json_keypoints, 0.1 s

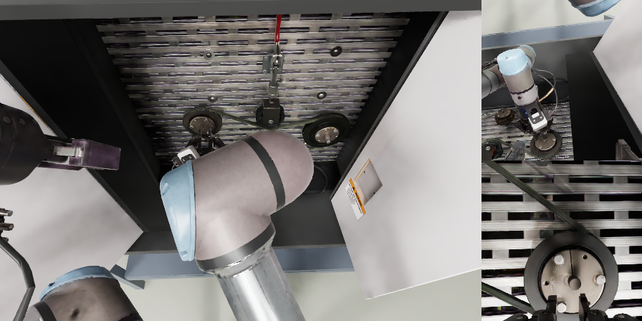R 576 190 341, 99 17 0, -17 98 2, 24. L 260 279 643, 48 0 -88, 2 100 1, 88. Camera 66 45 939, 57 4 -82, 6 -100 0
{"right": {"points": [457.4, 169.0, 340.5, 579.4, 167.9, 340.2, 571.8, 211.3, 341.2]}, "left": {"points": [202.0, 279.7, 747.8, 260.9, 333.2, 643.1, 258.9, 225.6, 642.3]}}

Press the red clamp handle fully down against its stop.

{"right": {"points": [461.1, 117.4, 417.7, 583.1, 114.1, 418.8, 576.2, 158.0, 419.6]}}
